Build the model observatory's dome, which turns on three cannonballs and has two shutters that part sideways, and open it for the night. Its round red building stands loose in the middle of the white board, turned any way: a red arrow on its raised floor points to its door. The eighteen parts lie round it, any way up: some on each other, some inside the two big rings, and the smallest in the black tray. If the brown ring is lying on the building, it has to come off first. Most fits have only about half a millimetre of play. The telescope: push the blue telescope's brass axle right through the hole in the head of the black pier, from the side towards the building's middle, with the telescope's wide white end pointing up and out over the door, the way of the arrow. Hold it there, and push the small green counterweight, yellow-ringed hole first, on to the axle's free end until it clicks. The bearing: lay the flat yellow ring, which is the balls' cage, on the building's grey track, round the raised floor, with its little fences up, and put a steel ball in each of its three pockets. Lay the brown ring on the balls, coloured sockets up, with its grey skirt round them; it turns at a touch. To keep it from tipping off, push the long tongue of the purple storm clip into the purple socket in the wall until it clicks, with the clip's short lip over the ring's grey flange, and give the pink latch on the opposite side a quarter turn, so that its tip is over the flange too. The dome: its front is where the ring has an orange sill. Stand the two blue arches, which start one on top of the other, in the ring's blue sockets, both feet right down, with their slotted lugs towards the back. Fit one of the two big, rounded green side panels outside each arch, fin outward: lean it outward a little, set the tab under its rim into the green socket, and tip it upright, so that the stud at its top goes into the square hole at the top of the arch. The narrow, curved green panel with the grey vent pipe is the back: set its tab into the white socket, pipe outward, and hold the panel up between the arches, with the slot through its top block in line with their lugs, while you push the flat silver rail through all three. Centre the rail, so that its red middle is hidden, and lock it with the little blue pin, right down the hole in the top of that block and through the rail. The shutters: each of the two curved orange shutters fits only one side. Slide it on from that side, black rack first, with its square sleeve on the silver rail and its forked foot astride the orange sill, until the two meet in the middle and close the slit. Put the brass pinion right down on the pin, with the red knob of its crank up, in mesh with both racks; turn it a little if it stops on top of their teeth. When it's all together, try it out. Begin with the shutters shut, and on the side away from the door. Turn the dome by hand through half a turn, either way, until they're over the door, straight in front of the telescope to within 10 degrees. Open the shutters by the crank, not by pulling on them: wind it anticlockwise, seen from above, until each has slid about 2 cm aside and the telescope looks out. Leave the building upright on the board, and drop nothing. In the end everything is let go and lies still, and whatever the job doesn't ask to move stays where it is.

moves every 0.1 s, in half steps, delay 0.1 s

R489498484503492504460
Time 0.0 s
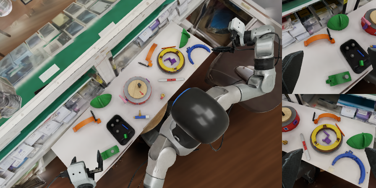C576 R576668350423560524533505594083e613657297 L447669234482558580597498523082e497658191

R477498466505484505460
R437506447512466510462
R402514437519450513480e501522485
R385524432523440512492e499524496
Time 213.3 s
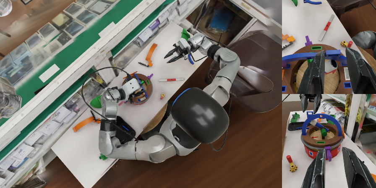C576 R527692337414517452451500587020e589665324 L500692304578552536542499409025e467671240

L490474500
L498484502
L500486502
L500486502
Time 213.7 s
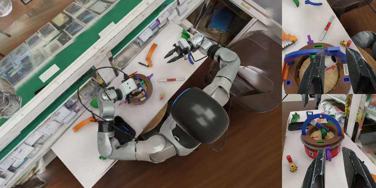C576 R527692337414517452451500587020e589665324 L498690303578551536542499409025e466670240

L500486502
L500490502
L500494500
L500496500
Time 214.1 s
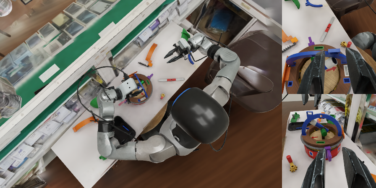C576 R527692337414517452451500587020e589665324 L498688303578551536542500409025e466669240

hold
hold
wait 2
R515506513507500493508
R532512527515498483508
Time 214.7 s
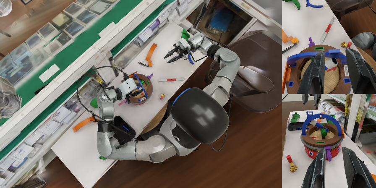C576 R527692337414518452451500587022e589665325 L498688303578550536542500409025e466669240

R547526542530498466505
R555538551540500454500
R557546552542502445500
R556550550542502443500
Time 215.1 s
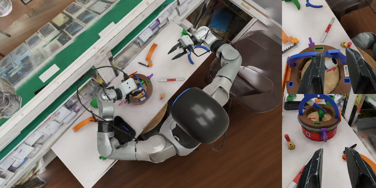C576 R534695344420542456449493586027e589661325 L499688303578550536542501409025e466669240

R558550550540502441500
R561552551540504441500
R565552551539504440500
R567552550539504440500
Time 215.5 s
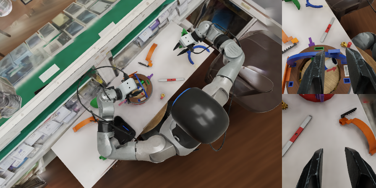C576 R543702354440575472447488584027e588656326 L499688303578550536542501409025e466669240

R568554548537504438500
R573554549535504436500
R577552548533504437500
R579550550532504435500
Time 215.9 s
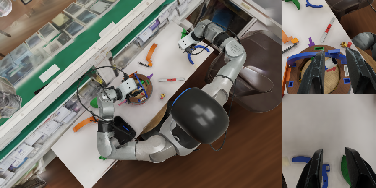C576 R554711362470595492444489582027e588653326 L499688303578550536542501409025e466669240

R576548545529502439500
R571542541526502444500
R562534535520500453500
R555528530516500458500
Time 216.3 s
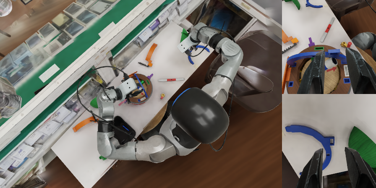C576 R565719368503600508441496581027e585655327 L499688303578550536542501409025e466669240

R546522526514500469500e491526504
R539516523512502475500e494524501
R524506518510502486500
R511498514507502493500
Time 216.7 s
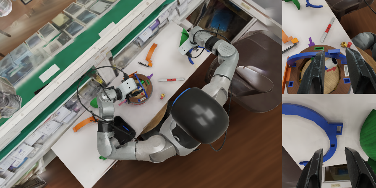C576 R571723372519597514440500580027e584658328 L499688303578550536542501409025e466669240

R509500506
R507500503
R507500503
R507500503
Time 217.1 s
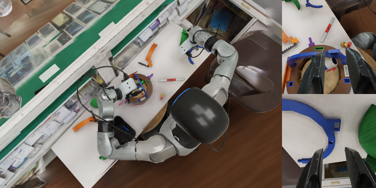C576 R571723373520597516440499580027e584659328 L499688303578550536542501409025e466669240

R504500501
R504500501
hold
hold
